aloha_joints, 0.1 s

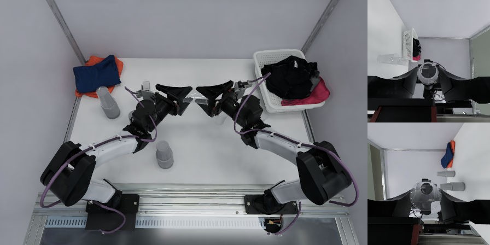R joints 29 83 40 42 -16 89, 337 -27 276, 71 71 -2, -1 -2 -100, 71. L joints -36 80 39 41 -2 -89, 338 19 276, 82 -57 -2, 1 -1 100, 54. Camera -150 36 951, 48 0 -88, 1 -100 0
[-0.627, 1.398, 0.675, 0.719, -0.030, -1.558, 0.60, 0.505, 1.449, 0.706, 0.733, -0.276, 1.559, 0.79]

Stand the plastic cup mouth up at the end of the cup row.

[-0.624, 1.399, 0.672, 0.717, -0.030, -1.559, 0.58, 0.512, 1.442, 0.703, 0.722, -0.271, 1.562, 0.74]
